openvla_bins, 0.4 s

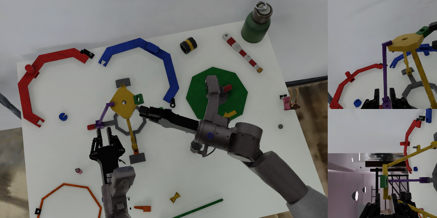R -49 8 835, -95 -29 10, 0 31 95, 21. L -159 62 889, -21 -93 31, 92 -8 37, 19. Camera 960, 0 -31 -95

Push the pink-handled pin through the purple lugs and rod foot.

128 128 128 128 128 128 81 100 162 116 88 158 166 72
